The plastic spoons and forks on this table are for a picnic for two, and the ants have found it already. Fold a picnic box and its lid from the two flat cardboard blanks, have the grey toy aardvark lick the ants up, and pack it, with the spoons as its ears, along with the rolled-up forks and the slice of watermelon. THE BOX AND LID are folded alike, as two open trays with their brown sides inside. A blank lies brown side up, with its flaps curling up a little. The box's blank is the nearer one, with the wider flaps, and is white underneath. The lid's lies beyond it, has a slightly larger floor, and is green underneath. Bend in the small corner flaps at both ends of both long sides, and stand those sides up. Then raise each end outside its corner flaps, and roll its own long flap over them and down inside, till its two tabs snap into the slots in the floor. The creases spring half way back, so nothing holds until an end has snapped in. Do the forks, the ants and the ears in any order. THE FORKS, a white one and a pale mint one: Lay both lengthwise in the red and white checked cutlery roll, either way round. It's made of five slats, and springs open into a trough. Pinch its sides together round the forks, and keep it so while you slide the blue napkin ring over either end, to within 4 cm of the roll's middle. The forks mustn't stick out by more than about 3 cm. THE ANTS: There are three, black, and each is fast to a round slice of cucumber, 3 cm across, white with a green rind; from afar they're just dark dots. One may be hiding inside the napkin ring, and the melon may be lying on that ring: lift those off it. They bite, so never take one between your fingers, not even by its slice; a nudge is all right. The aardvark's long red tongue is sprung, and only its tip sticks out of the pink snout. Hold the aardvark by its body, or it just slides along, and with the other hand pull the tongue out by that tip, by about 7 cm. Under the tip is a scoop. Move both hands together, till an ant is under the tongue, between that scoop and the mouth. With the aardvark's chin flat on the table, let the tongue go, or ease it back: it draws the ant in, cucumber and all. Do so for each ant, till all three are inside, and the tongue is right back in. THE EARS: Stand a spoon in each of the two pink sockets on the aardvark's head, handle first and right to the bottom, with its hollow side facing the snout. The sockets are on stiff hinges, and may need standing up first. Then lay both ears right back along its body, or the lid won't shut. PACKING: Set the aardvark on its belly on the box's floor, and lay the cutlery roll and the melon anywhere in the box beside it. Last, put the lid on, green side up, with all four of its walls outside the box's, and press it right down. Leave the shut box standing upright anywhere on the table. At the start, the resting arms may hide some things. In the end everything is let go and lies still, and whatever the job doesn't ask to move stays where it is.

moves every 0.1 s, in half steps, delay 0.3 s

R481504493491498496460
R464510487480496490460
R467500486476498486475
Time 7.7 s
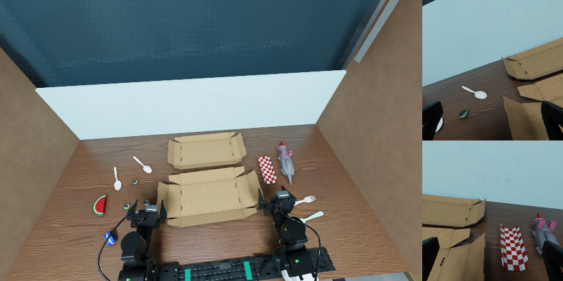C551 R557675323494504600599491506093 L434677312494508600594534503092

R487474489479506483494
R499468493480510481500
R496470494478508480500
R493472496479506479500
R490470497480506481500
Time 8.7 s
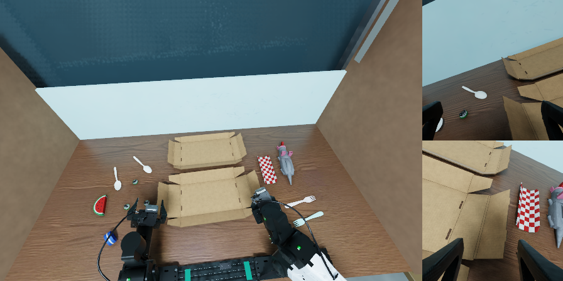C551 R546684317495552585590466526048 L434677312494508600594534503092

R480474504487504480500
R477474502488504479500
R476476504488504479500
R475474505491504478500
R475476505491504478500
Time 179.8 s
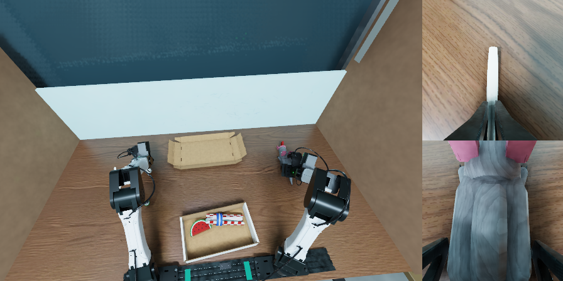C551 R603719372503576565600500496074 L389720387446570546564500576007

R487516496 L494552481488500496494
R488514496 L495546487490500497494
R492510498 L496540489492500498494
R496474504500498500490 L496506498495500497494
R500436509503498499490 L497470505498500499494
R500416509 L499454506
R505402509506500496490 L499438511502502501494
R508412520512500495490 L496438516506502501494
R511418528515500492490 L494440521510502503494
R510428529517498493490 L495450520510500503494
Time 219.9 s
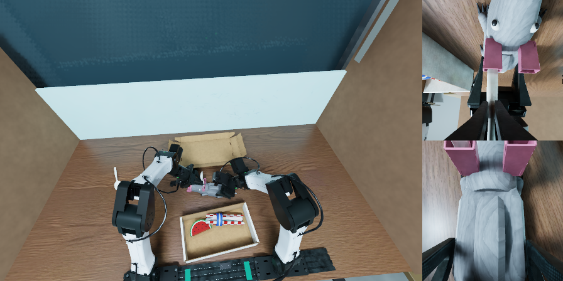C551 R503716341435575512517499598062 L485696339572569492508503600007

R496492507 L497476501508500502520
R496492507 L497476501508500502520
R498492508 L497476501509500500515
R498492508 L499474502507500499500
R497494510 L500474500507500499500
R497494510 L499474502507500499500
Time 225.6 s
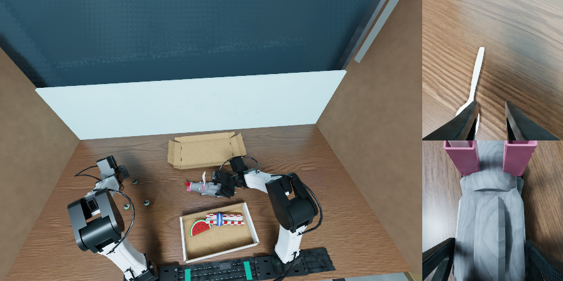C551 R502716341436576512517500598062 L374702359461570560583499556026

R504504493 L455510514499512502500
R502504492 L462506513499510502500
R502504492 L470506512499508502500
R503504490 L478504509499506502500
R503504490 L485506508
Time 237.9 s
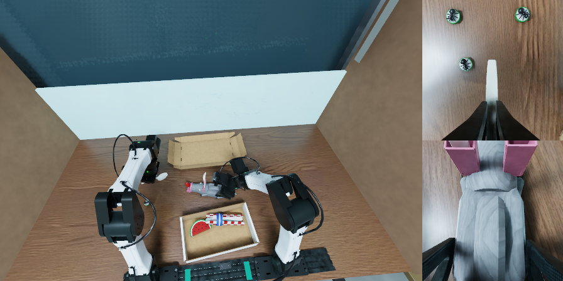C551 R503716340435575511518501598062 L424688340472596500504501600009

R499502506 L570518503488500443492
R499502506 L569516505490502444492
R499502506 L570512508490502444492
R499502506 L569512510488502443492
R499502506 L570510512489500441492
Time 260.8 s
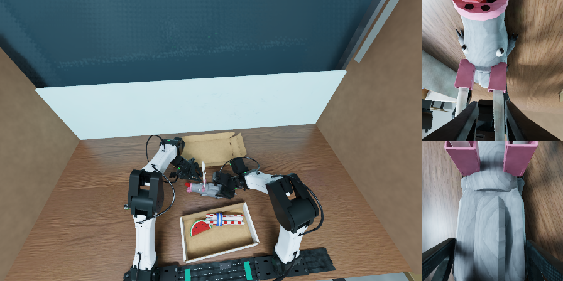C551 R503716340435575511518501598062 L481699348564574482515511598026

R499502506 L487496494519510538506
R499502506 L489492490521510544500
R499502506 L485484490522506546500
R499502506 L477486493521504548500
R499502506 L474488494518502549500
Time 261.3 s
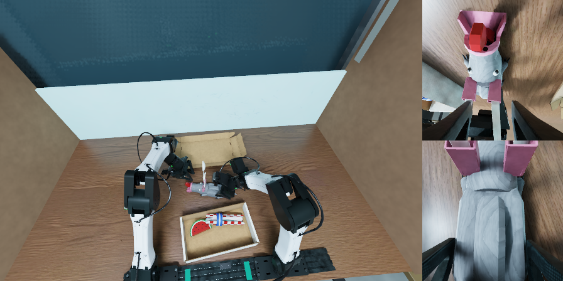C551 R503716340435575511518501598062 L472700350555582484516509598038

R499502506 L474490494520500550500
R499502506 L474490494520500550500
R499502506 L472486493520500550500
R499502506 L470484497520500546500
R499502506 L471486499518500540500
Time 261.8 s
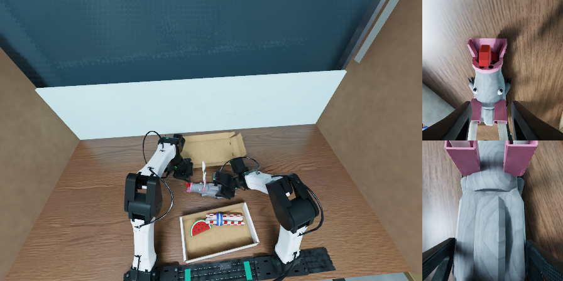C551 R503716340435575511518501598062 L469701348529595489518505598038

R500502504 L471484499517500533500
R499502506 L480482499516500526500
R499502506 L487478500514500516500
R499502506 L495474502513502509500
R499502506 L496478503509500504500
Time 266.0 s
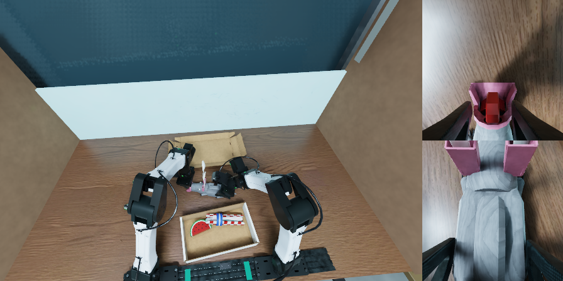C551 R503716340435575511518502598062 L465714347500600498517502598038

R501506507 L504506496501502503463
R501506507 L504506496501502503463
R501506507 L504506496501502503486
R501506507 L504506497501502503492
R501506507 L504506497501502503492
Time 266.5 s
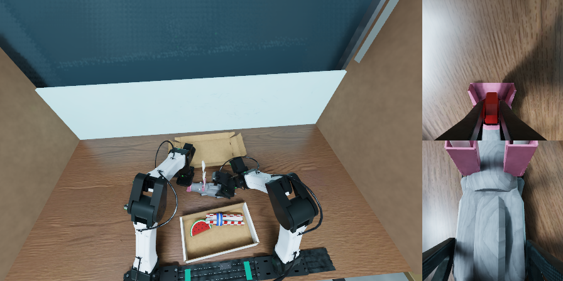C551 R503716340435575511518502598062 L465714347500600499517501599010

R501506507 L504506496501502503492
R501506507 L504504497
R501506507 L504504497
R501506507 L504506497
R501506507 L504506496
R500478509506500501490 L506470505506504501492
R500452509508500502490 L509434513512504499492
R500436509508500502490 L510418516513504500492
R499422515513500502490 L511406523516504499492
R480424513516498504490 L485414513518500500492
R459430506518494504490 L459428497516496499492
R452438503516494504490 L453438488513496500492
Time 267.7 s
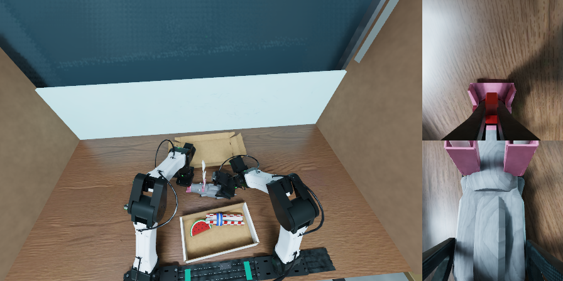C551 R502713339435576507518506598062 L465711345500600495516505599010

R438454494513492502490 L438448476512494499492
R431468490511490501490 L433454473512492499492
R430474492511490501490 L434456476513494500492
R429480494511490501490 L431462477513492500492
R426486492511490501490 L428470473513492500492
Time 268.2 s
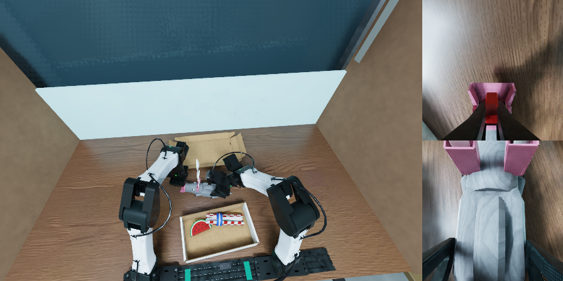C551 R495708337435576506514505599062 L457706342499600496513504599010

R421488488510490503490 L423472471512492499492
R419488489510490503490 L421472470513494500492
R425488490510490503490 L428472473513494500492
R435488492510492503490 L437472478513494500492
R453488499510494503490 L457470488513498500492
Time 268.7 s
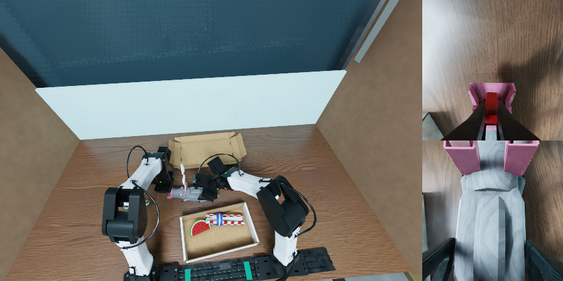C551 R479708332435576501506505600062 L441705334499600496505504600010

R461490503510496503490 L465472494513498500492
R464490505510496503490 L469472496513500500492
R467490504508496502490 L471472495512500499492
R471490504508496502490 L475472497512500499492
R477490506511496501490 L480472499513500500492
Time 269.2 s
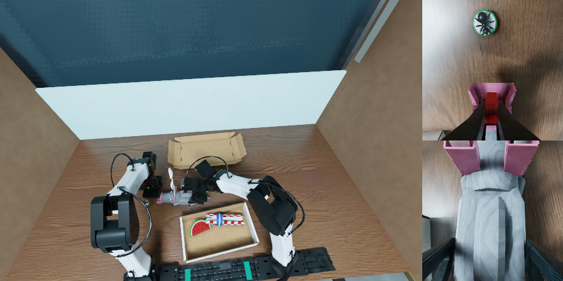C551 R468708328435576498501504600062 L430706328499600497500503600010

R479490505511498501490 L483474498512500499492
R485490508511498501490 L488472501512500499492
R490490511509498500490 L493472505512502499492
R494490513510498503490 L496472507513502500492
R497488510510498503490 L499478506509502500492
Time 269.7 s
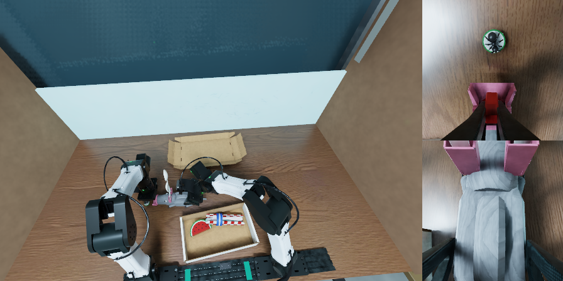C551 R464709327435575496499504600062 L426706326499600496498504600010

R500488509509498500490 L502484505507502499492
R501486507509500500490 L502488505505502498492
R501486507508500502490 L503488504
R501486507508498502490 L502488505
R501486507509498500490 L502488505
R501486507509498500490 L502488505
R501486507508498502490 L502488505
R500486509508500502490 L502488505
R501486507508498502490 L502488505
R501486507509498500490 L500488504
R501486507508498502490 L500488504
R500486509508500502490 L500488504
R501486507508498502490 L500488504
R501486507509498500490 L500488504
R501486507509500500490 L500488504
R500486509508498502490 L500488504
R501486507508500502490 L500490504
R503486508508500502490 L501490503
R504488506507500499490 L503492504
R504488506507500499490 L503494504
R504488506507500499490 L503494504
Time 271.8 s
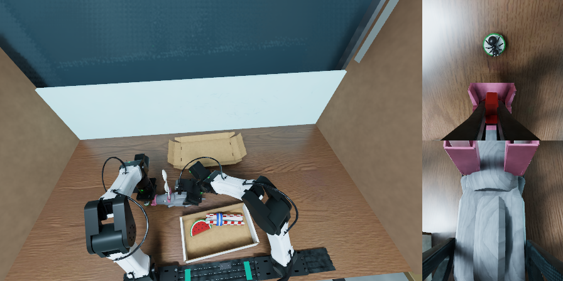C551 R463708327434575497499503600062 L425705326499600497498503600010

R504488506507500499490 L504494502
R505490507507500499490 L504494502
R505488507507500499490 L505494503
R505490507506500501490 L505496503
R505490507506500501490 L505496503
R505490507507500499490 L505496503
R500474509510500503490 L479492510504502500492
R496456512514500507490 L456490516509502500492
R496470509511500505490 L431492513506502501492
R494484508508500502490 L420494509
R496488509505500503490 L435496510
R496488507 L441498511500504500492
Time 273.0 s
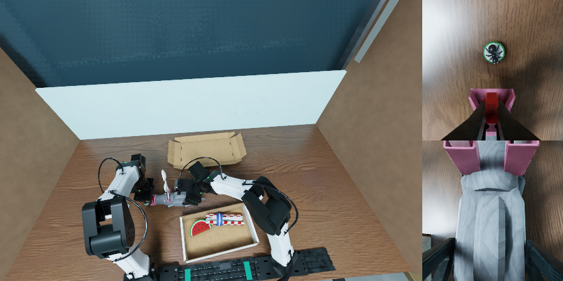C551 R462708327434575497499502600062 L421705326499600498497502600010

R497492505 L445504511
R500494504 L445506511
R501496503 L451508509
R501496503 L466508510
R503498504 L471510510
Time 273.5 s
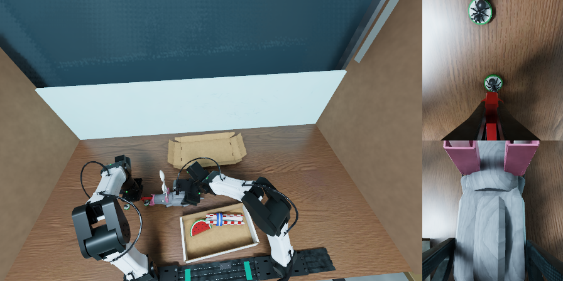C551 R461707327434575499498500600062 L409704325499600501497499600010

R503498504 L472510511
R503498504500500500490 L471512508
L470512507
R502498501 L471512505
L468512506496502500492
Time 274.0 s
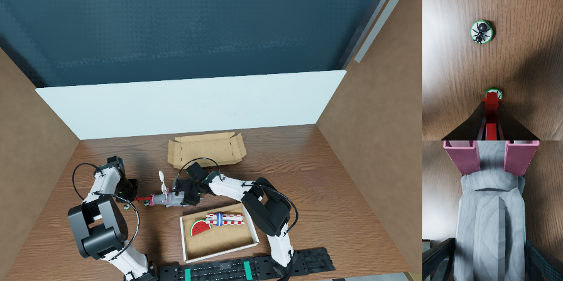C551 R461707327434576499498500600062 L404704325499600501497499600010

R503498504 L468512506495502502492
R504498504 L471512508
R506498505 L471512508496502504492
R506498505 L472510506496502504492
R506498505 L471510505496502504492
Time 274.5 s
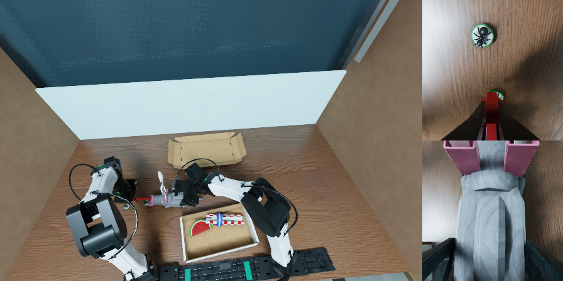C551 R460707326435576499499500600062 L403704325502600501498499600010

R506498505 L471510505496502504492
R506498505 L472510506495502506492
R506498505 L472510506495502506492
R506498505 L472510506495502506492
R503514508 L464540505491500505492
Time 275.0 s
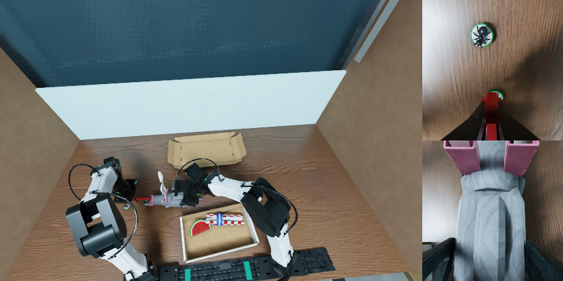C551 R460707326435576499499500600062 L403704325503600501498499600010

R499528511 L459568502489498504492
R501526512 L459566502489498504492
R502528510 L462564497489496504492
R501530507502496505490 L460562496492494507492
R504538504501496498490 L461578489489494504492
R513542497497496492490 L467592481487494498492
R514528494497496492490 L469576478487494498492
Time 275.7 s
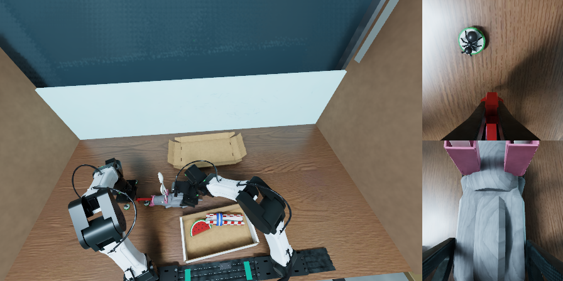C551 R459712327435576501500499600062 L402710327505600501499499600010

R513518497498496495490 L469562478486494502492
R513520497497496496490 L488552483488496505492
R513520495497496496490 L506540487491496509492
R513520495497496496490 L530538488491496509492
R513520495496498496490 L551538487489496508492
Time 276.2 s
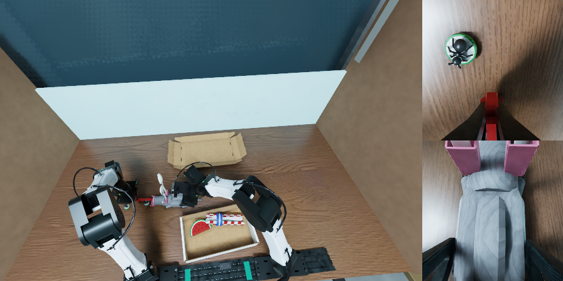C551 R458715328436577501500498600062 L401715328508600503499497600010

R512520495496498496490 L563538489488496507492
R512520495496498496490 L567538491488496507492
R512520495496498496490 L561536490488496507492
R512518495 L555536489488496505492
R511516496 L546536489488494505492
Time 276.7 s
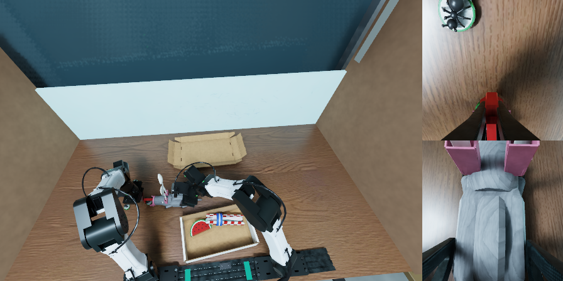C551 R458716328436577501500498600062 L410714328507600504499496600010

R511514496 L541536489489494504492
R511514496 L525536490491494505492
R511514496 L512536490491494505492
R519502498498498504490 L505514498493494510492
R526490497500500509490 L502494505495496515492
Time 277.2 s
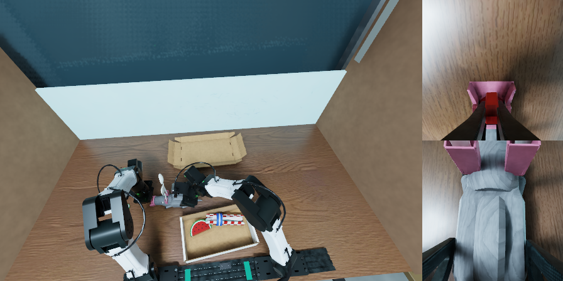C551 R458716328437577501500499600062 L420714328506600503500497600010

R529492496498500508490 L501496507496496513492
R527492495 L498500508495494511492
R513494495 L494504504496494509492
R507496495499498502490 L494506499496496509492
R505498494 L496508496494496508492
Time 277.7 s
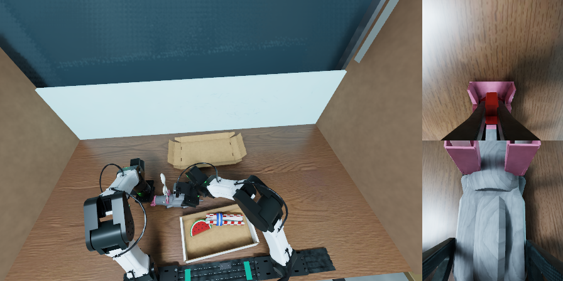C551 R460716328435576501500499600062 L422713328504600503500497600010

R501500494497496501490 L497510487491496509492
R499500493 L497512487491496509492
R500500496 L497512487491496509492
L497512487491496509492
L497512487491496509492
L496512489491496509492
L498512490494496508492
R500498496 L497512492495498506492
R498500495 L498512490493498505492
R497500496 L498512490494498504492
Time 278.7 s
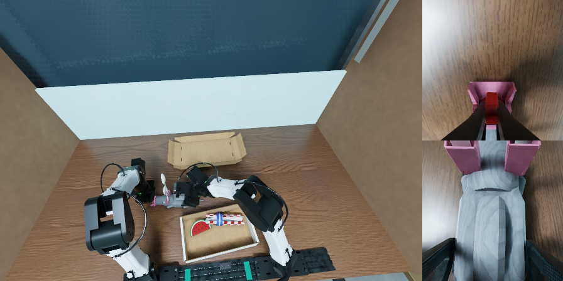C551 R460716328435576501499499600062 L422713328502600502499498600010

R497498496 L497512492496498504492
L497512492496498504492
L498512490494498504492
L498512490494498504492
L498512490494498504492
L497512492494498504492
L497512492494498504492
L497512492496498504492
L497512492496498504492
L497512492494498504492
L498512490494500504492
L497512492494500504492
L497512492496500504492
L496512494496500504492
L497512492494500504492
L498512490494500504492
L497512492496500504492
R501484498 L496492500
R501470498 L495472506500500504492
R499454502 L494456513
R499440511506502501490 L493442523507502504492
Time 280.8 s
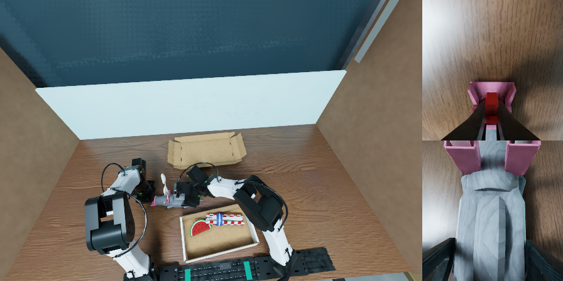C551 R460716328435576499499500600061 L422713327501600501498499600010

R475446510509504500490 L465434525511504505492
R451458505511506496490 L440432522513504504492
R454472504509506495490 L446448520514506503492
R445494498507506495490 L435476515510506503492
R445510495507506495490 L434500512506506501492
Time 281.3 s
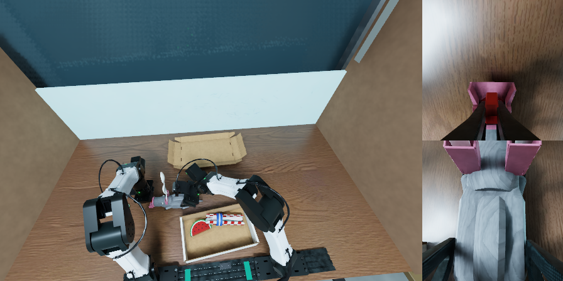C551 R458711326435576493496505600062 L420708325500600495496505600010

R453514495505508494490 L443506512504506500492
R458516495505508494490 L446508514505508498492
R460516500508508493490 L449506517505508498492
R460514500508508493490 L449504517507508499492
R468512502508508493490 L455502518507508499492
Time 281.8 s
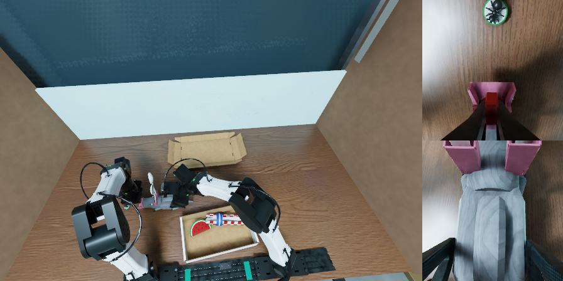C551 R447709323435575493495505600062 L409705322500600496495504600010

R479512503508508493490 L468502520507506499492
R489510508507508495490 L478500522507506499492
R496510509507508495490 L485500526505506498492
R497502510509506495490 L488498523505506498492
R497496510509506495490 L490496520507506499492
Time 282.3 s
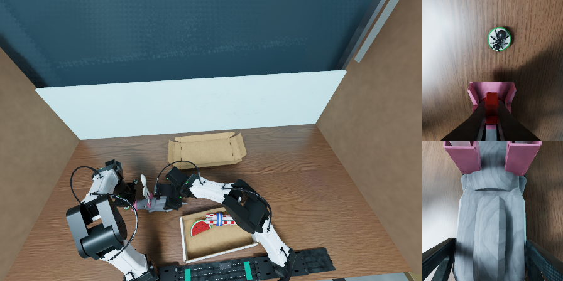C551 R441710322435576494496505600062 L403706320500600496496504600010

R497490510510506498490 L492494516507506499492
R496484512512506499490 L493492514507506499492
R495478511511506501490 L494490513507506499492
R495476511511506501490 L495490511507504499492
R495476511511506501490 L495490511507504499492
R495476511511506501490 L495490511507506499492
R495476511511506501490 L495490511507504499492
R495476511511506501490 L495490511507504499492
R496476512511506501490 L495490511505504498492
R496476512511504501490 L495490511507504499492
R496476512510504503490 L495490511507504499492
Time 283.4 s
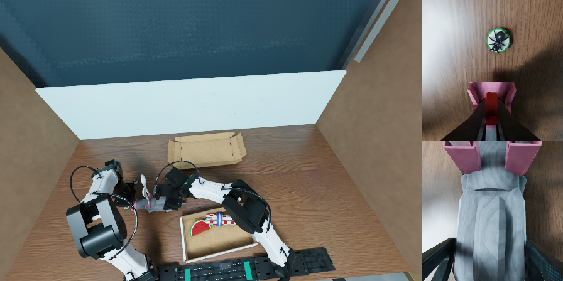C551 R440710322435576494496505600062 L402706321500600496496504600010

R496476513510504503490 L496490512507502499492
R497476514510502503490 L496490512505502498492
R497476514510502503490 L497490510505502498492
R496476513510502503490 L496490512507502499492
R497476514510502503490 L496490513507502499492
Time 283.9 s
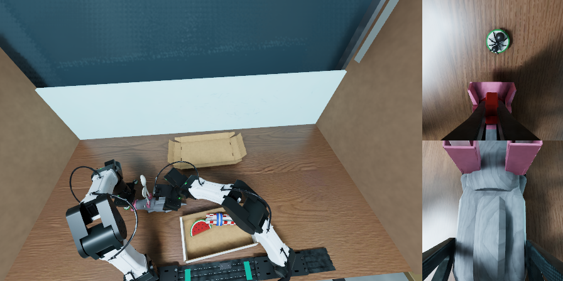C551 R440710321436576495498504600062 L402706321500600496498504600010

R497476514510502503490 L496490512507502499492
R497476514510502503490 L496490512505502498492
R497476514510502503490 L496490512505502498492
R497476514510502503490 L496490513507502499492
R496478513510502503490 L494490513507502499492
R496478513509502504490 L495490511506502501492
R495482511507502504490 L493492510
R496482509507502504490 L494494508
R496484509505502503490 L494496508
R496484509504500504490 L494496508
R496484509504500504490 L493496505
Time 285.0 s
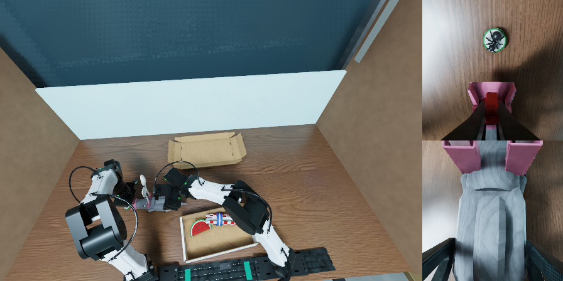C551 R440709322436577497498503600062 L402706321500600498498502600010

R496484509504500504490 L493496505
R496484509504500504490 L493496505
R491482509506500505490 L464500509503498499492
R488480510507500508490 L436502513
R488492505504500504490 L411504509
R494504499500500500490 L408510501
R496506496 L431512495
R493502496 L438512494
